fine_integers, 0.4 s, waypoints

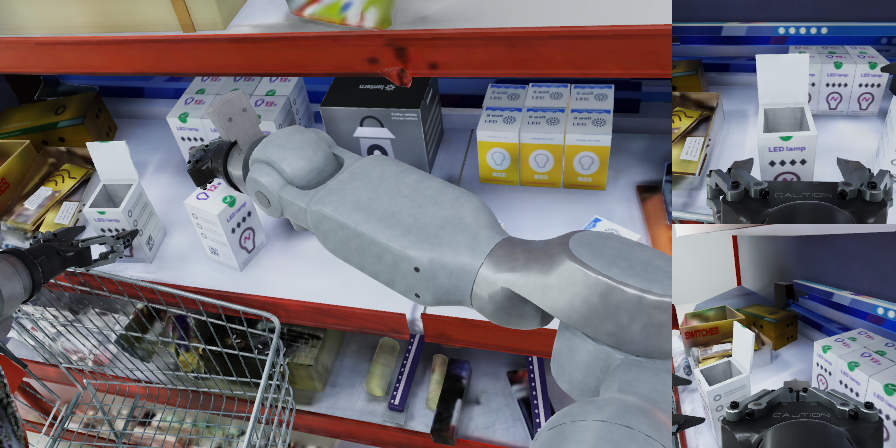R 667 263 157, 57 74 -36, 80 -61 0, 0. L 583 389 88, 88 -6 -47, -7 -100 0, 91. Camera -4 -195 704, 67 27 -69, 20 -96 -19
66716,26251,15706,-20055,-9963,-13845,0,58264,38875,8836,26664,-893,15949,9149

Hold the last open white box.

68167,27083,15315,-20191,-9653,-14009,0,62774,39620,6749,26848,-647,15918,7231
